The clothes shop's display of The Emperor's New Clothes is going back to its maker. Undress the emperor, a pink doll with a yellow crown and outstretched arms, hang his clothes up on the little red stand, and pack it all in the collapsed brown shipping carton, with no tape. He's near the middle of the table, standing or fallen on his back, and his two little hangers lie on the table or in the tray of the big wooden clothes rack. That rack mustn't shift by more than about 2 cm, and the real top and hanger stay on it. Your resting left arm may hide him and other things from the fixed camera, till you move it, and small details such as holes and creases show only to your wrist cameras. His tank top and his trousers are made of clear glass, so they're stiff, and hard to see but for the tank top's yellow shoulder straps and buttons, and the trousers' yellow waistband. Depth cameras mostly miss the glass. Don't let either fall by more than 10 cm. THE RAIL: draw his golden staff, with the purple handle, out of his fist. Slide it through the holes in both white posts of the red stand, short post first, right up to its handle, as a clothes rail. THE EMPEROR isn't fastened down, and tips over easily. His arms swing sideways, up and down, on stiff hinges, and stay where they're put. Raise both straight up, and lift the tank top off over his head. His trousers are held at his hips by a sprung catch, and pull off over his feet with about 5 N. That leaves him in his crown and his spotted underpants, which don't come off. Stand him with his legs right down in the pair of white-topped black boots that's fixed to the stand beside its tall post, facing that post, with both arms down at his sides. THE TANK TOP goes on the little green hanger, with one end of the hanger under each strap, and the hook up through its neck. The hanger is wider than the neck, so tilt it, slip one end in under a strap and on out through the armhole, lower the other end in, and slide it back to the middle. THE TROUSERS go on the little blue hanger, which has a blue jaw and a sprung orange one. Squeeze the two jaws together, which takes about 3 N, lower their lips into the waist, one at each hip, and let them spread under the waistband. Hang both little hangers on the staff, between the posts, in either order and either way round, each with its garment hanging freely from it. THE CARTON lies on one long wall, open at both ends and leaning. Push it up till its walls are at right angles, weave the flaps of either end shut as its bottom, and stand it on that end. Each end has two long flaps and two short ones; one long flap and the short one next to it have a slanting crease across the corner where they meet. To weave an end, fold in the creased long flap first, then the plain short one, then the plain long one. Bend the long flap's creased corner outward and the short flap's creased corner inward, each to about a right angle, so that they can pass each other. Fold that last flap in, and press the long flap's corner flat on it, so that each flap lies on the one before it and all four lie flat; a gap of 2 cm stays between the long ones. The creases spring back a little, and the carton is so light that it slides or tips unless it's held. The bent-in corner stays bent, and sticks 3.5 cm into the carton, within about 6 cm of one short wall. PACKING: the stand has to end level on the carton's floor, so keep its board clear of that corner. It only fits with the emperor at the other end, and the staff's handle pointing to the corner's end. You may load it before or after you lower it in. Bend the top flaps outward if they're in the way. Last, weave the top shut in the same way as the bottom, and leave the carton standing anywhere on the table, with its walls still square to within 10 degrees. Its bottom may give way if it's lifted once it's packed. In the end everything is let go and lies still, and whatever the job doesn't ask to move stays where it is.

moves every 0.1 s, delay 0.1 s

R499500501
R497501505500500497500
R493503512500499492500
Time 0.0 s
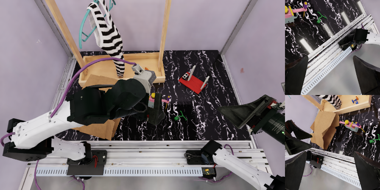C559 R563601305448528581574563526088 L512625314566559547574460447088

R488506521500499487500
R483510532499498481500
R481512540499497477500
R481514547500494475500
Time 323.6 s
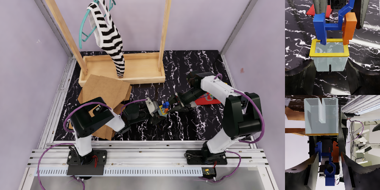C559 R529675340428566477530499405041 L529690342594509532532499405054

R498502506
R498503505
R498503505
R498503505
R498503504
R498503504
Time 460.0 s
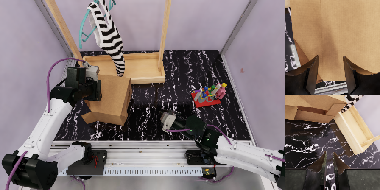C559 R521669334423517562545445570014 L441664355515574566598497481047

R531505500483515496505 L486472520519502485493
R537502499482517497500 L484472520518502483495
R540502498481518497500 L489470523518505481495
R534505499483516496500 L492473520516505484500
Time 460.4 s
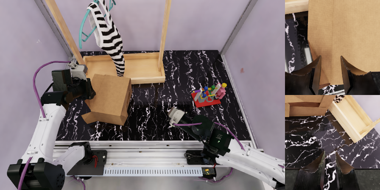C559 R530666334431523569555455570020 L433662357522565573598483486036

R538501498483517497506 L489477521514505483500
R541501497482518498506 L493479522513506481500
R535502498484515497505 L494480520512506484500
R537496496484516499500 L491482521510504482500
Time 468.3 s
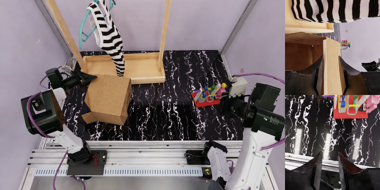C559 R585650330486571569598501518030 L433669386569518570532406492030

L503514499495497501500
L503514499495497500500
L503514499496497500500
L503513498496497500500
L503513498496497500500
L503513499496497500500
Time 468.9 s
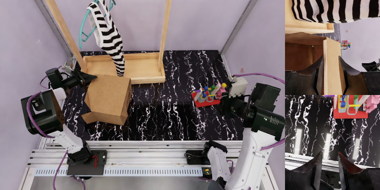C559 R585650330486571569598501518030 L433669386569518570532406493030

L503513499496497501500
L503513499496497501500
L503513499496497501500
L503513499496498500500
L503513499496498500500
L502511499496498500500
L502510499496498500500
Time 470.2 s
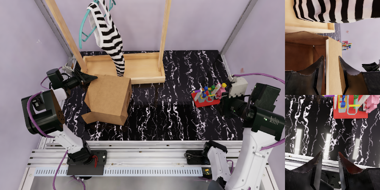C559 R585650330486571569598501518030 L433670386569519570532405494030

L502511498496498500500
L502510498497498500500
L502510498497498500500
L502510498497498500500
L502509499497498501500
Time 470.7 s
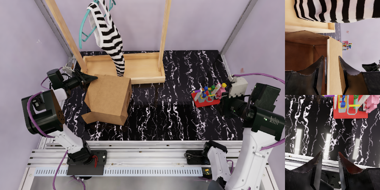C559 R585650330486571569598501518030 L434671386568519570532405495030

L502508499497498501500
L502508499497498501500
L502508499
L502508499
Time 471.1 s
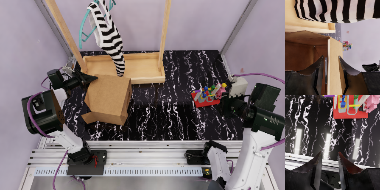C559 R585650330486571569598501518030 L434671386568520571532405495030

L502508498
L502508498
L502508498
L502507498
L502508498
L502507498
L502506498
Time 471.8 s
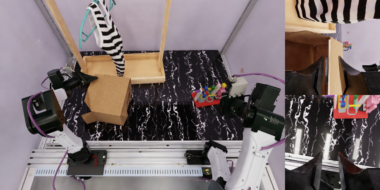C559 R585650330486571569598501518030 L434672386568520571532405496030

L502506498
L502506498
L502506498
L501505498
L500503499
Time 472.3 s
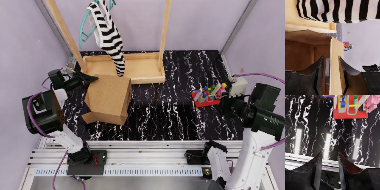C559 R585650330486571569598501518030 L434673386567521571532405498030

hold
hold
hold
L500499500501500500470
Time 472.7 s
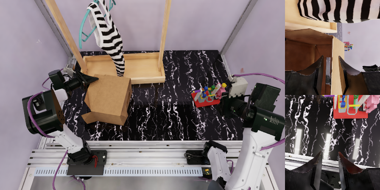C559 R585650330486571569598501518030 L434673386567522571533405498030

L500500500501500500470
L500500500501500500481
L499504500
L498504500
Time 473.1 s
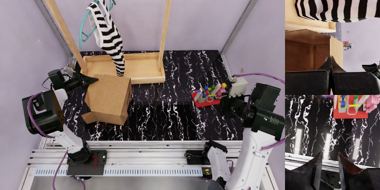C559 R585650330486571569598501518030 L434672385568520570532405496003

L499505500
L499504500
L499504500
L498505500
L499504500
L499504500
L499504500
L499504500
L499504500
L499504500
L498505500
L499504500
L499504500
L499504500
L499504500
L499504500
L499504500
L499504500
L499504500
L499504500
L499504500
L505500496499499502497
L510496492500499504497
L518489486500499508497
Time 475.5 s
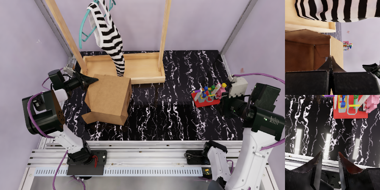C559 R585650330486571569598501518030 L435672385568520571533406496003

L526483481500499510497
L531478478501499511497
L532475477502499512497
L530476478502498512497
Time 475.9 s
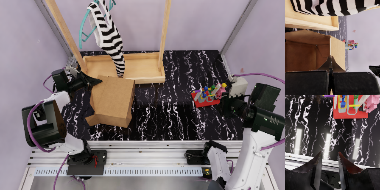C559 R585650330486571569598501518030 L443668380564527572543410495003

L530477480501497512497
L530480480500497512497
L530482481500496513497
L530483483500495513497
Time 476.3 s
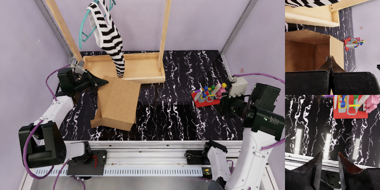C559 R585650330486571569598501518030 L452662374560532573554416492003

L530483486500495514497
L531483489500494516497
L531482492501494517497
L531483495501493519497
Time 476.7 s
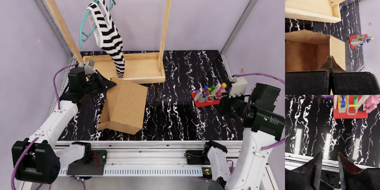C559 R585650330486571569598501518030 L464658368555539574566425491003

L529486496501492520497
L529489498501491521497
L529492501501491522497
L529497503501490523497
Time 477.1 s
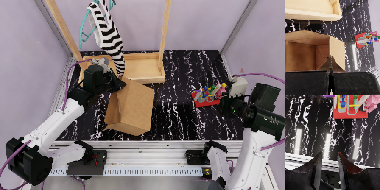C559 R585650330486571569598501518030 L480653364545547576580441489003

L528501504500490524497
L526506506500489525497
L524511507500488526497
L522515507500487527497
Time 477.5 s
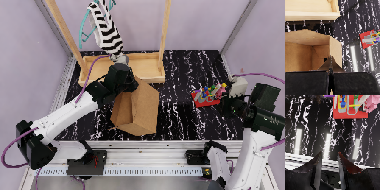C559 R585650330486571569598501518030 L493650363537552577589456487003

L519519507500487529497
L517524507500486530497
L513528507500486530497
L498526507499487525497
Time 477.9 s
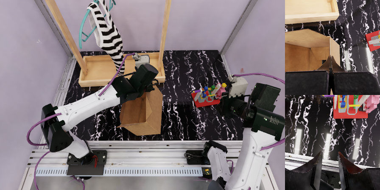C559 R585650330486571569598501518030 L510651364523555580597477489003

L492527506499488524497
L486526505498488524497
L489527504498490524497
L491523500497493519497
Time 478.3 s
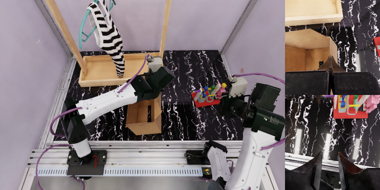C559 R585650330486571569598501518030 L516656366508556582600492495003

L493515498498494515497
L498500501500495509497
L502499502501495507497
L504501503501495505497
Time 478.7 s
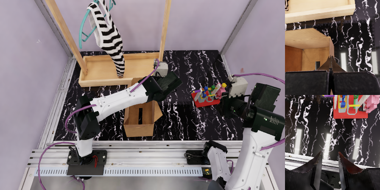C559 R585650330486571569598501518030 L515662365497559580600509498003

L504502503501495504497
L506503503501495503497
L506504503500495503497
L505505503500496502497
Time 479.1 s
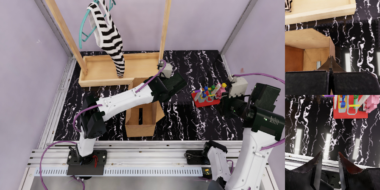C559 R585650330486571569598501518030 L517662364493558581599515498003

L503505503500496501497
L501505503500496500497
L500504503500496499497
L501504503500496499497
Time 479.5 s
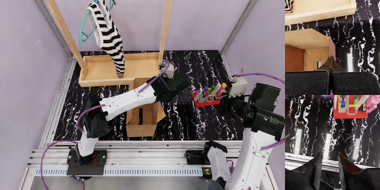C559 R585650330486571569598501518030 L518662364491558581599517499003

L501504503500496499497
L501504503500496499497
L502504504500497499497
L502504504500497498497
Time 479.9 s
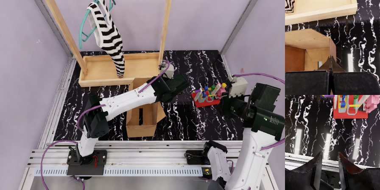C559 R585650330486571569598501518030 L518662364490558581598518499003

L503504504500497498497
L503504504500497498497
L503504504500497498497
L503504504500497498497
L503504504500497498497
L503504504500497498497
L502504503500497498497
L501504502
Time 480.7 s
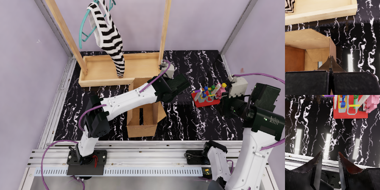C559 R585650330486571569598501518030 L518662365489557581598517500003

L501504501
L501504501
L501504501
L501504501499499499540
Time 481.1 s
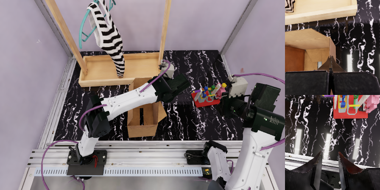C559 R585650330486571569598501518030 L518662365489557581599517501003

L501504501499499499540
L500503501499499499534
L499496501
L499495501
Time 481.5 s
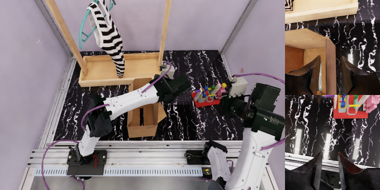C559 R585650330486571569598501518030 L518665365488558581598518502042

L499495501
L499495501
L500489496
L501482492
L502473485
L505465479
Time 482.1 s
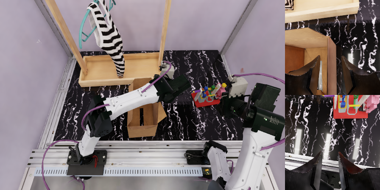C559 R585650330486571569598501518030 L518664364487558580598518503043

L504460476502501498500
L503458473503501500500
R495497499500497499500 L498455481511500502500
R489495497501495498500 L494450491519499504500
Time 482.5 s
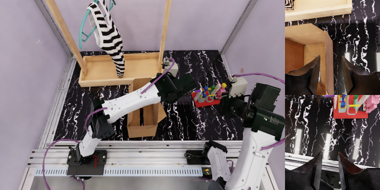C559 R585650330486571569598501518030 L522654358491558581599514501043

R476490493502489496500 L489447497525498505500
R465486489504486494500 L488440500529498504500
R472487490504489495500 L487444502525498502500
R476489490503493495500 L472450499518498498500
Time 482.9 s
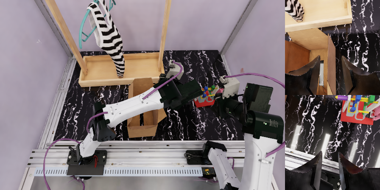C559 R576648328477570568594497535030 L522647356488543589598521504043

R482491493503497495500 L459456496512497495500
R475492493503493494500 L447461493507496494500
R485492496504498496500 L459463495506497493500
R489490499505501496500 L459470497504496492500
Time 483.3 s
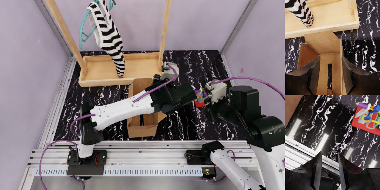C559 R566646324469570564587493549030 L515642354487536592597523505043

R489489501506502496500 L457481496502496493500
R479488498507496495500 L450489493499496494500
R484491500505499496500 L458487493499497493500
R486493502505501496500 L459485492498498491500
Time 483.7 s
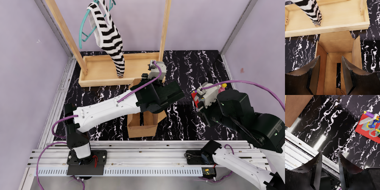C559 R558644321463569563578487561030 L501638353484537592597521509043

R485494502506500495500 L458489490496498491500
R478493498506496495500 L452496488494498493500
R483494499505497496500 L460495490495499493500
R484494500506498495500 L459495489495499494500
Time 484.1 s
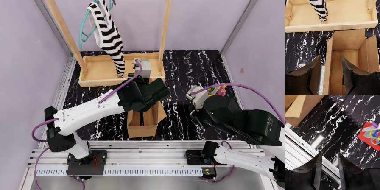C559 R550643319460568561571482568030 L489637351483541590598516511043

R483495500506497495500 L458497488495499494500
R476493496507493495500 L452500487494499495500
R482494499506495496500 L460499488495500496500
R480494500507495497500 L460498487494500496500
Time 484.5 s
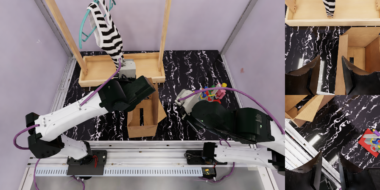C559 R544643317458569559565477573030 L479637349482545587598512514043

R478493500507494497500 L460499487494501497500
R471492497508490497500 L453504486492501498500
R475491499507492499500 L460503487494502499500
R474492500508491498500 L461501486494502498500
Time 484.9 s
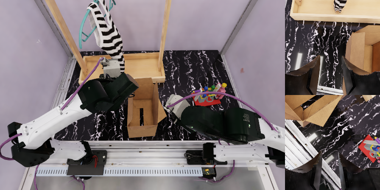C559 R537643314457570557556472578030 L467637347481551584598509517043

R473493499508490498500 L462502486493503498500
R468492497509487498500 L456506486492502498500
R473491498508490499500 L464504487493503499500
R472492498508489498500 L465503486494504498500
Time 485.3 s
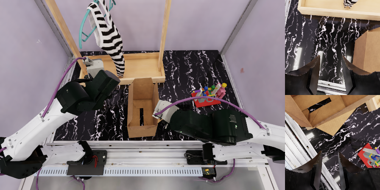C559 R529644312454571553546468583030 L454637344480556581598506520043

R471493497508488498500 L466504486493505498500
R466493496508486497500 L459507486492504498500
R472494497507489498500 L470504488494505498500
R468495495507487498500 L473503488495507498500
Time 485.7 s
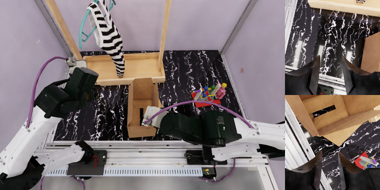C559 R521645311451571551535462586030 L440638341478561576597505524043

R465496492507485498500 L473505488494508498500
R462497490507483497500 L469506489494507498500
R461499490506483497500 L473503490496508497500
R464499491506484498500 L485502492497511497500
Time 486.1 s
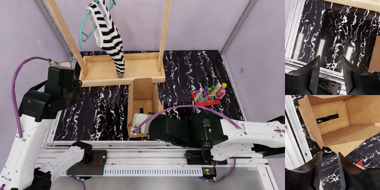C559 R511646308448571547520457588030 L426639338476568570595503529043

R468498491506486499500 L492502495498512498500
R473496492505488500500 L497501497499512499500
R477496493504490500500 L501500498500511499500
R480496495504491501500 L502499499501510499500
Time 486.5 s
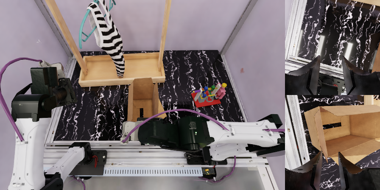C559 R503648306446572543507453588030 L420640336479571567596502528043

R483496495504492501500 L503498500502508499500
R484496495503493501500 L502497500502507500500
R485497495503494500500 L502497500502506500500
R487496496503495501500 L502496501503505500500
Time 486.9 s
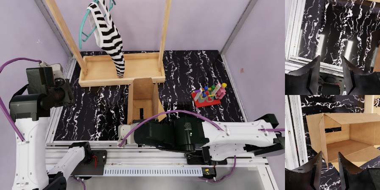C559 R499649305444572541501452588030 L419640335482572566597502525043

R487496496503495501500 L502496501503505500500
R487496495503494501500 L504495501504505500500
R489496496502495501500 L504495502504505500500
R491496496502496501500 L504495502504504500500
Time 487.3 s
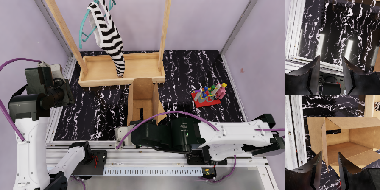C559 R497650305444573539498451587030 L418640335482573566597502524043

R493495497502497502500 L504496502503504500500
R494493498502498503500 L503495502504504500500
R494493498502498503500 L503495502504504500500
R495494498502498502500 L503495502504504500500
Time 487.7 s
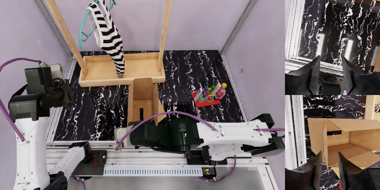C559 R497650304444573539496451587030 L418640335482573566597502524043

R495494498502498502500 L504495502504504500500
R495494498 L504495502504504500500
R495494498 L504495502504504500500
R495494498 L504495502504504500500
R495495498 L504495502504504500500
R495494498 L503495502504504500500
R496495498 L504495502504504500500
R496495499 L504495502504504500500
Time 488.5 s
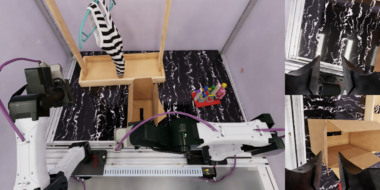C559 R496650304443572539496450587030 L418640335482573566597502524043

R497495499 L504495502504504500500
R497495499 L503495502504504500500
R497495499 L504495502504504500500
R497495499 L504495502504504500500
R497495499 L504495502504504500500
R497496499 L503495502504504500500
R498497500 L503495502504504500500
R499499501 L504495502504504500500
R500499502 L504495502504504501500
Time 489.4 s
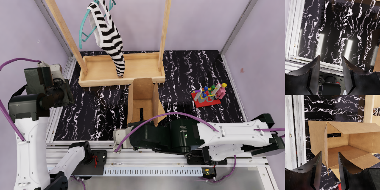C559 R495649303441572538495450587030 L418640335483573566597502524043

R500499502 L504495502504504501500
R500499502 L504495502504504501500
R499506501503502501500 L503495502504504500500
R498512500504502502500 L504495502504504500500
R496521504505502502500 L503495502504504500500
R498528508504502501500 L503495502504503500500
